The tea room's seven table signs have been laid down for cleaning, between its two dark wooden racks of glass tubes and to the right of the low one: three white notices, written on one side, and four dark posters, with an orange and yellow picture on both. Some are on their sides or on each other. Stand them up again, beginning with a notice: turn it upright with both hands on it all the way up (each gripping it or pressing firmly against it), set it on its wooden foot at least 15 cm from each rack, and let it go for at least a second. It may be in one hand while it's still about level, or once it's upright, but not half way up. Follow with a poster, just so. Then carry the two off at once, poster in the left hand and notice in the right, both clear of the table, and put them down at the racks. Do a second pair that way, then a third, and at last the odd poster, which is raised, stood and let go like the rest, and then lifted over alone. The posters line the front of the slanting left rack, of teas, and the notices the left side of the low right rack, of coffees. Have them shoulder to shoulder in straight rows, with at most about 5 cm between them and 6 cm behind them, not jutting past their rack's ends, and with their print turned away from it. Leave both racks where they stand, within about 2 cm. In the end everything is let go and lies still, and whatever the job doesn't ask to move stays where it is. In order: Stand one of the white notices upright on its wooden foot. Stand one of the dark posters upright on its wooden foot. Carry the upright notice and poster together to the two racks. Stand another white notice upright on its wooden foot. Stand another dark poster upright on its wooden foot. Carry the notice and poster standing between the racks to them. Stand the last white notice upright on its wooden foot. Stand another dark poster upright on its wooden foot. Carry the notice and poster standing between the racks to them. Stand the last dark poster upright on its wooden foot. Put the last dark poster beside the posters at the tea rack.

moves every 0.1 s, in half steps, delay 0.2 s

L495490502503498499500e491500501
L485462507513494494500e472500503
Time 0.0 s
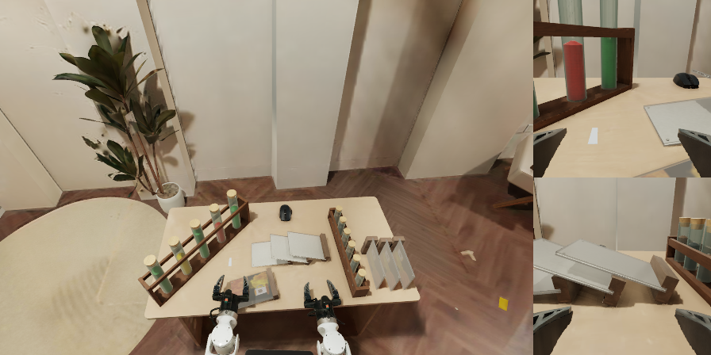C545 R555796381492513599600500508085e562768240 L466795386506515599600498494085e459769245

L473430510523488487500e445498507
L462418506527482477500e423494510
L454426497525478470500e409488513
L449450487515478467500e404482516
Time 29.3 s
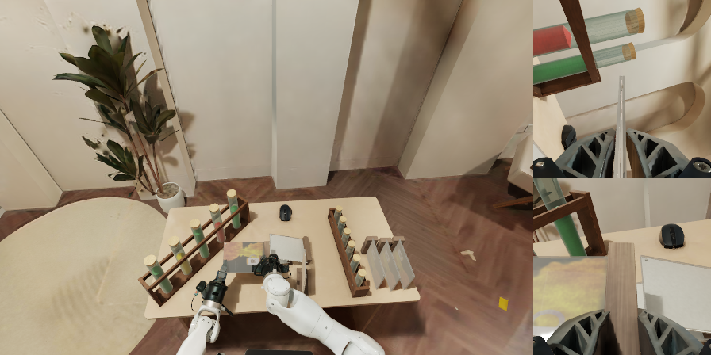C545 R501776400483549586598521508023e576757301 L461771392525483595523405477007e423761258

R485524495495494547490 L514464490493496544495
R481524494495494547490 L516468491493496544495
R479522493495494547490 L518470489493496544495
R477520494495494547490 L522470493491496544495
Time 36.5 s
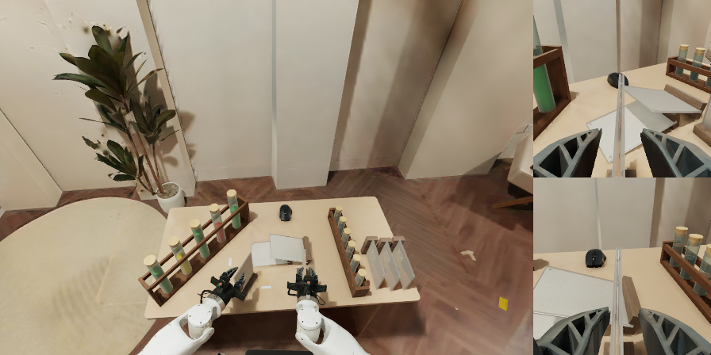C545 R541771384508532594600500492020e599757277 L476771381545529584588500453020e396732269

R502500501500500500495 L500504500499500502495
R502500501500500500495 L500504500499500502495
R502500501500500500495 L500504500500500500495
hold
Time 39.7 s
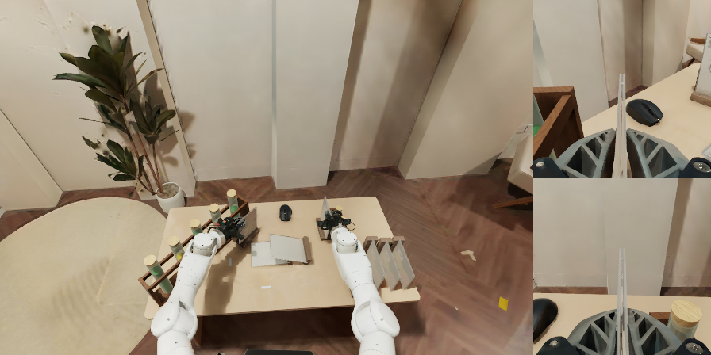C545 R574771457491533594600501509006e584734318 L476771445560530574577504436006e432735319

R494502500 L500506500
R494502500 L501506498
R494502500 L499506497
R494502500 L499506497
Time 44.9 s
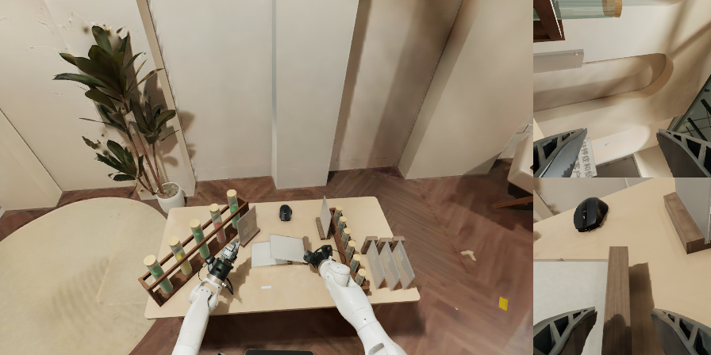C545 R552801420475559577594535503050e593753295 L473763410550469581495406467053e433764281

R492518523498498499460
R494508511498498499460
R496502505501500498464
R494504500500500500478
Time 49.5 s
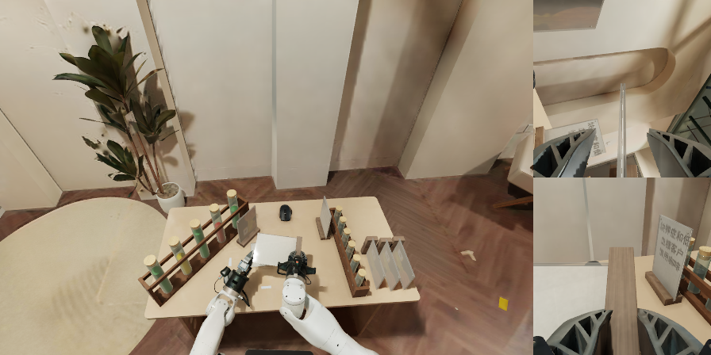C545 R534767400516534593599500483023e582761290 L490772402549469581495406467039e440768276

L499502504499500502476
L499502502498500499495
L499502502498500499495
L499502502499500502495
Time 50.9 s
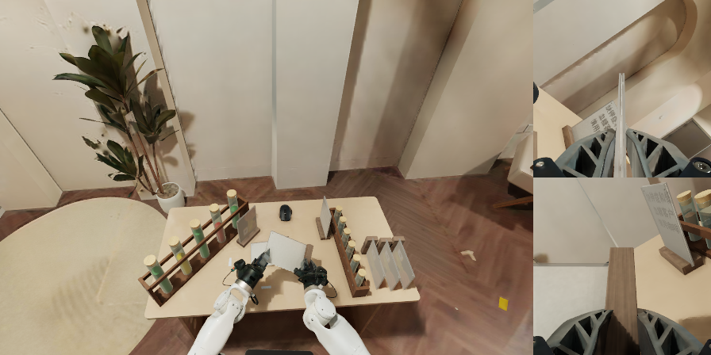C545 R544775395495529595585552489023e595761271 L507758397556491582545419461007e433766274

R511516485506496544490 L555468474505498546495
R510516484506496544490 L558470473503498546495
R510510484505496546490 L562470474503498546495
R507510485505496546490 L563472475503498546495
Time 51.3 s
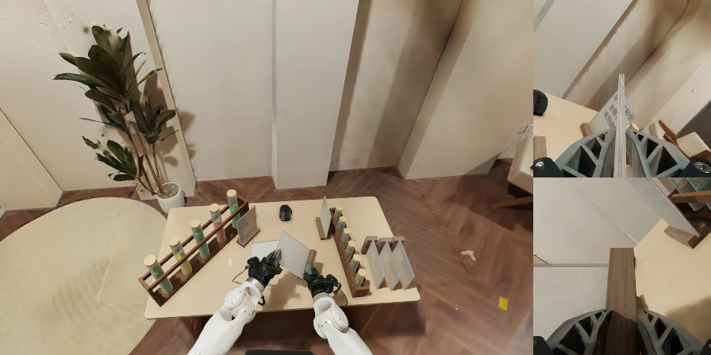C545 R547779392484522596563577493023e597761262 L517751392554507584570440460007e433764279

R505506487505496546490 L565476476503498546495
R503504486505496546490 L565478476503498546495
R501500485504496544490 L567482476502498545495
R499498485504498544490 L567484478502498545495
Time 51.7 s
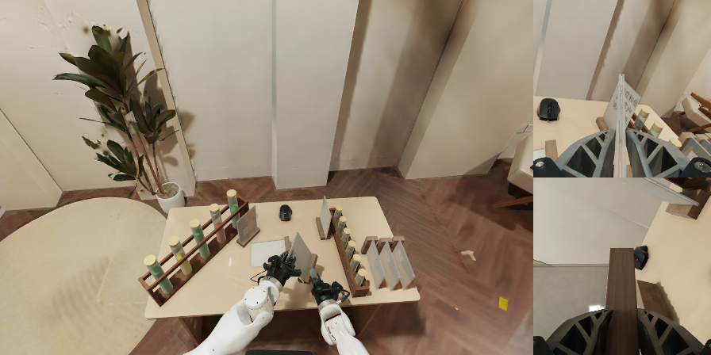C545 R548782389475513596534594497023e595762255 L529745387546522586586467462007e442764290

R498496487504498539490 L560490480501500540495
R498496487503498535490 L552496484501500534495
R501494492504498520530 L531500489500500519495
R501494496502500507530 L512506496500500506495e498484525
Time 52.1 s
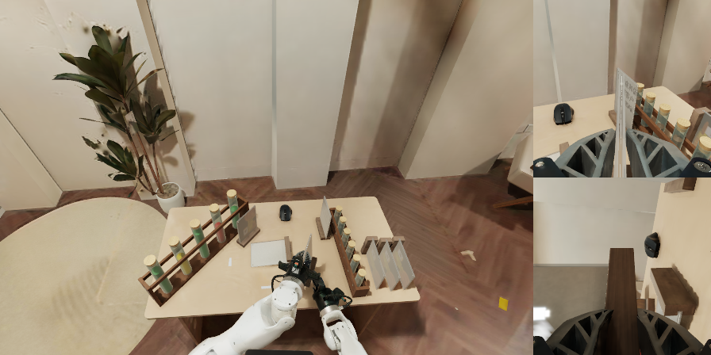C545 R548783386470503595506600498023e591763251 L540741383536533587593495463007e456762300

R506498481499500502524 L500506500e482484523
R510504465499500502506 L499496504
R528500444 L499496502
R542492432
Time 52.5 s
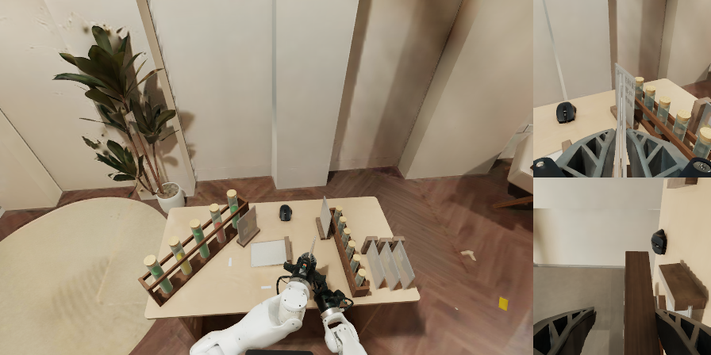C545 R549781384470499595500600501051e591762248 L543742382534535587593500464006e458759303

R572468469 L499526504500486500495e508498503
R593446513 L496552507500472500495e529506491
R608428537 L500588506499464502495
R605430538 L500612506497460501495
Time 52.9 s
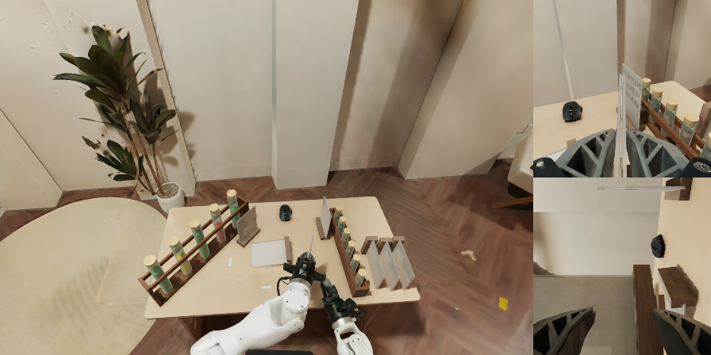C545 R560777376470500595499600500052e598757241 L542745384527534590596500471006e460760303

R592438533e528482516 L502612501495474502495
R583450530e522486516 L503592499497488501495e521518463
R547476516 L500560500e511516468
R520494505 L499546496
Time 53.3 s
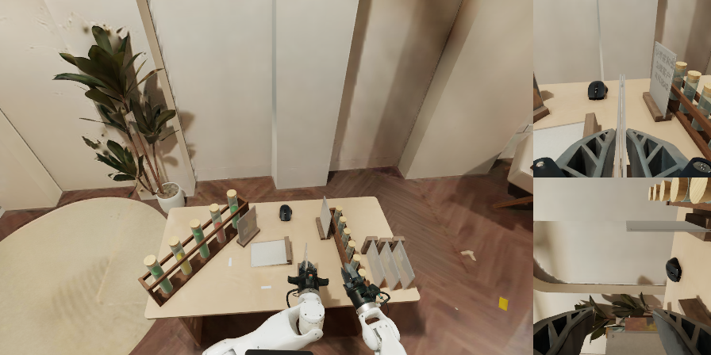C545 R579763383469499595499600500052e605752244 L542763385507534594600500493006e467762298

R501506498 L498524499
R501508498 L500516500
R501508498 L500514500
R501508498 L499514497e503504491
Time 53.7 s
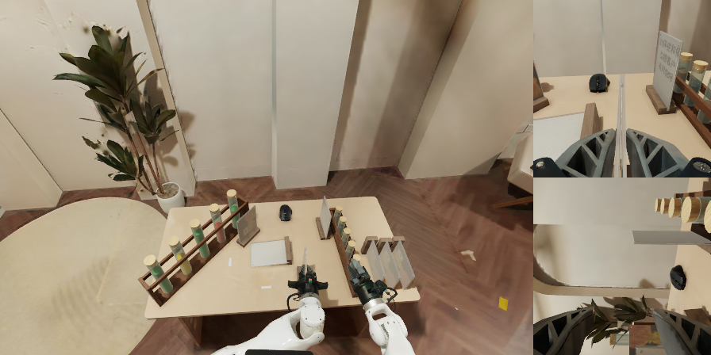C545 R583760385470499595500600501052e606751245 L542770385506534594600500494006e468764294

R499506497 L499514497e503504491
R499504497 L499514497
L499514497
L499514497
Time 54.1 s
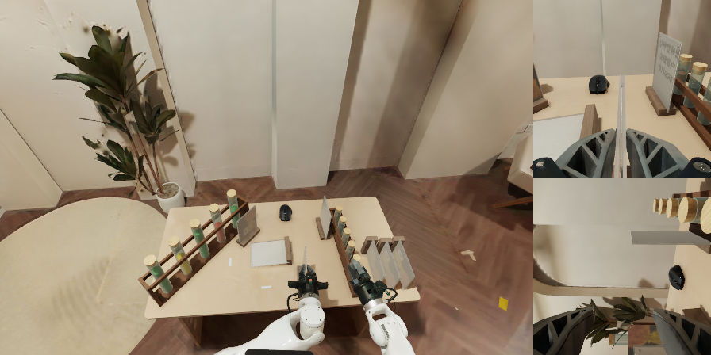C545 R583761385470500595499600500052e607751245 L542770385506533594600499494006e469765293

L499512497
L499512497
L499512497
L499512497
L499514497
L499512497
L499512497
L499512497497500503539
L499512496497500503539
R525488515496496486500 L498468487500500500529
R548478527494494473500 L499428478500500500509
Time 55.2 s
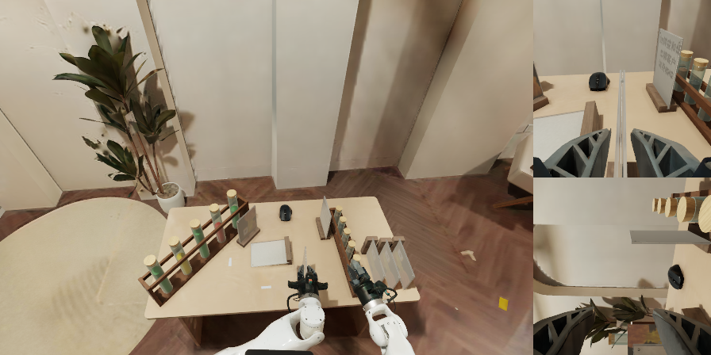C545 R583761385470500595499600500052e607750245 L542771385505534594600500494025e469765293

R577458541494494462500 L494408475509506505500e505506485
R584460544491490457500 L488408473519512513500e484508484
R591452548492490455500 L479452474525518521500
R592458546490492454500 L477482480531524527500
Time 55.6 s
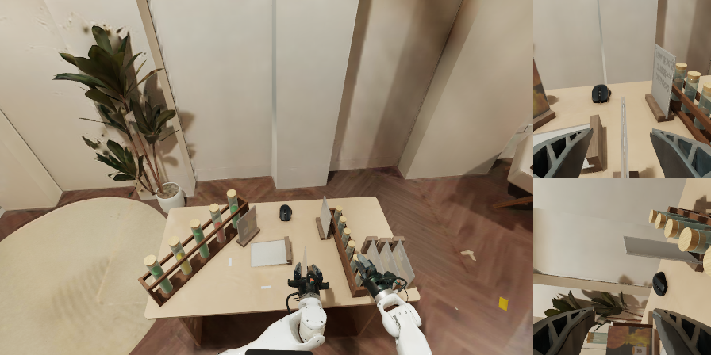C545 R592757390465512593520598495052e615743251 L540758381507531595599505491044e467765292

R585464542490492454500 L474498485534526531500
R580472538490490454500 L477492486536526531500
R572484531490490454478e514462551 L478494484536524531500
R567488527492492455478e507472549 L480494485534524531500
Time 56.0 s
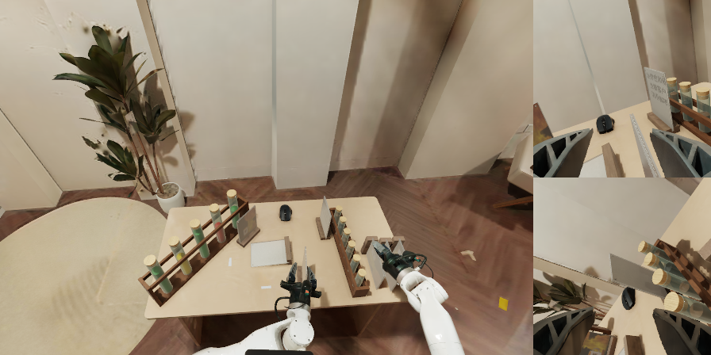C545 R609750398465531588551585491052e624730262 L535755377518512598594527479044e451764294

R554498521491490457487 L480496485534526531500
R547504516491490457500 L477494486534526531500
R535518508491490457500 L477498486533524532500
R527526501489490458500 L478496484534524531500
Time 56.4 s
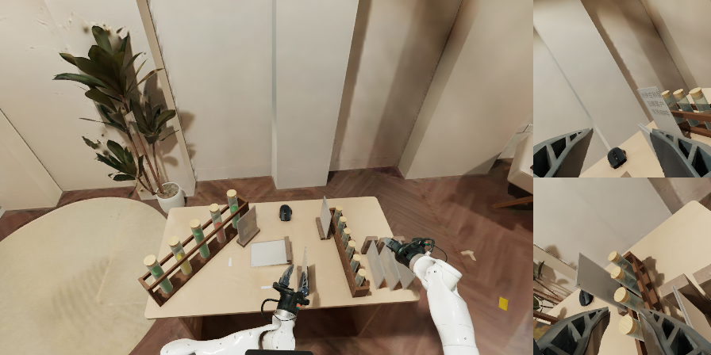C545 R621750402471548583577563491030e626724271 L531754374535494594581553473044e432756298

R516542491489490458500 L478498484534524531500
R508552484490488456500e508474494 L477498488534524531500
R490570473490486456500e510474484 L477500488534524531500
R482580466490488456500 L474500489533524532500
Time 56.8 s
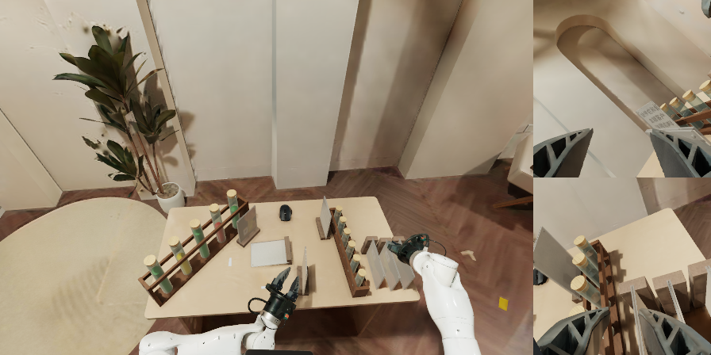C545 R627757401483562577594534493030e626721274 L527753370553482583562575477044e419745300

R477582463489490463500 L472502488533524532500
R477574467489490469500 L472498490534522531500e461456489
R487540481493494483500 L473500491529518527500e468466487
R491514495 L475498494526516524500
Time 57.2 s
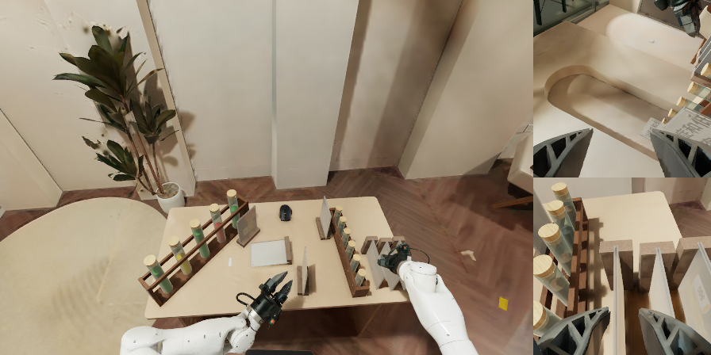C545 R625771395498570572600505499030e628717271 L522754367572477566540591488044e409735300

L486498497514510513500
L495498502
hold
hold
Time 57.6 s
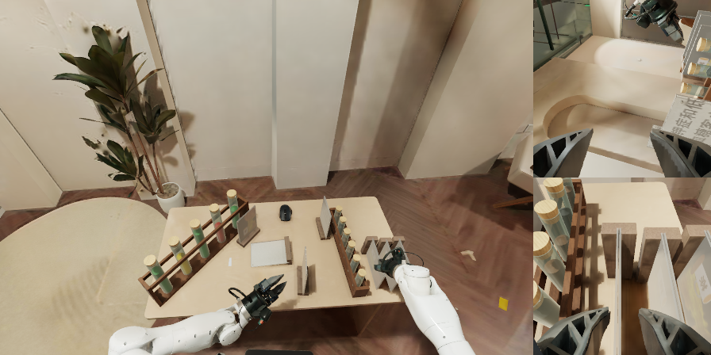C545 R623775394500571570600500501030e627718271 L518754365580479556527596498044e405729299

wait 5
R500520519
R497540539
R493554551
R497552552
R500544542
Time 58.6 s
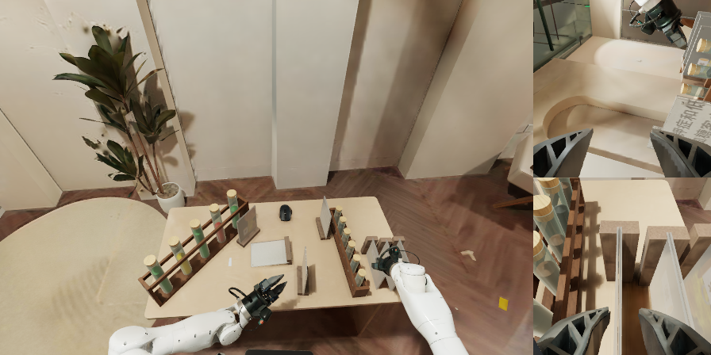C545 R623780399500571570600499501030e625724275 L518753365580479556527596498044e405729299

R501532534
R501518522502500501470
R499508510502498501470
R499502502500500500484
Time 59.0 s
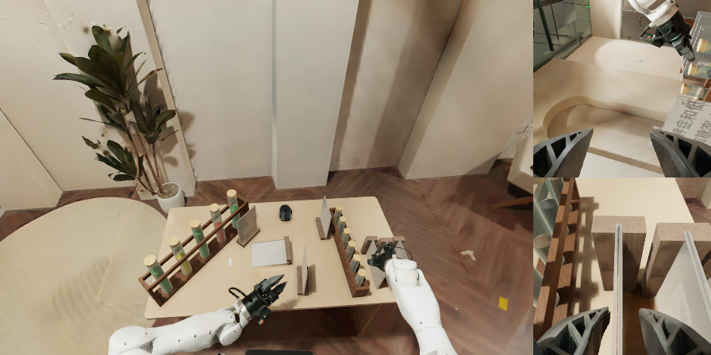C545 R623788407500571570600500501023e620730283 L519753365580479556527596498044e405729299

R499500502500500500495
R500500500500500500495
R500500500500500500495
hold
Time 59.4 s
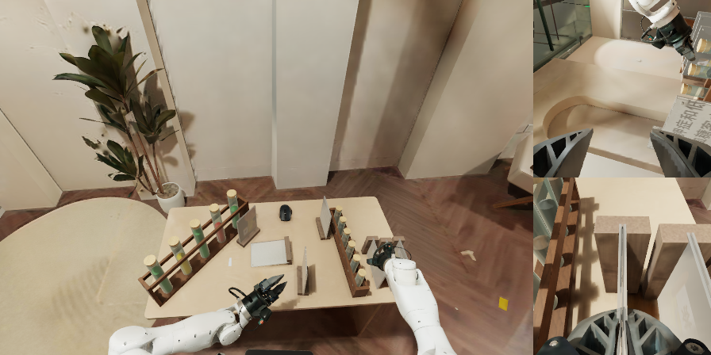C545 R623789408499571570600500501006e619730284 L519753365580479556527596498044e405729299

R499480491
R499460483
R503422472
R504398463
R502380458
R499376453504498501495
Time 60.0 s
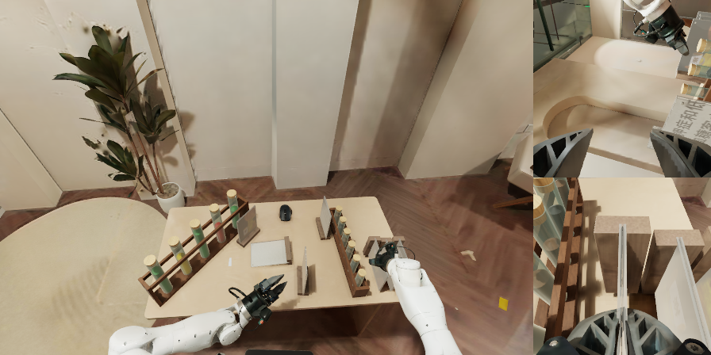C545 R623780402499572569600501501006e623725279 L519753365580479556527596498044e405729299

R492376449504500512495
R485380446501502522495
R460414461502502532495
R442446478503502541495
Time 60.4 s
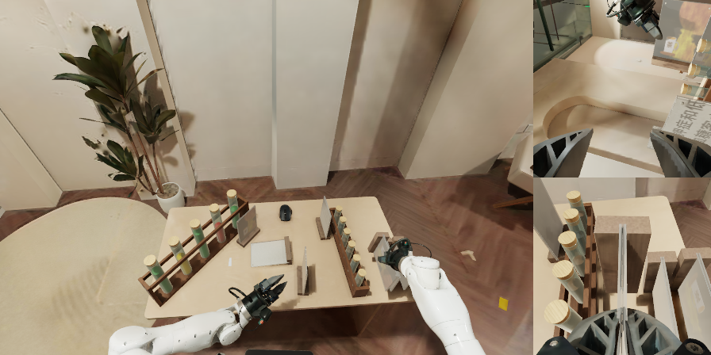C545 R621757392494571570600509500006e629711269 L519753365580479556527596498044e405729299

R414480492501500547495
R398488508500502549495
R378494516500502549495
R372486522504502550495
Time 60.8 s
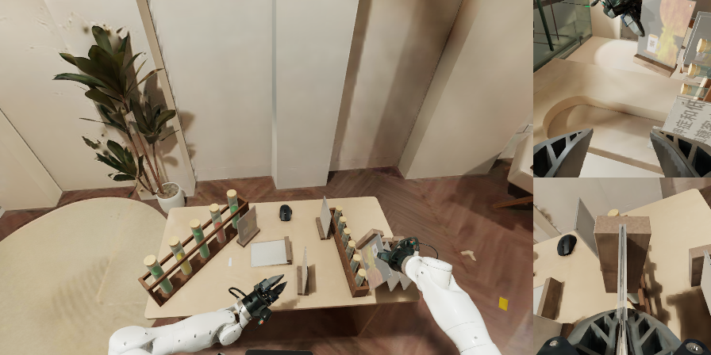C545 R607747388473566571592539498006e630701264 L519753365580479555527596498044e405729299

R368478523505502548495
R368480521503502546495
R366476520505500546495e483562532
R366478520505500546495e476566534
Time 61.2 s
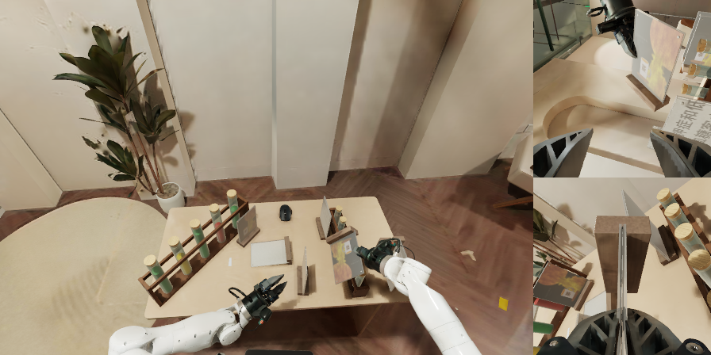C545 R582746392454553572573569496006e628714269 L519753365580479555527596498044e405729299

R366480520503500546495
R365480517503500547495
R385480516505502542495 L503470492500500500495
R399480512504500537495 L508440484500500500495
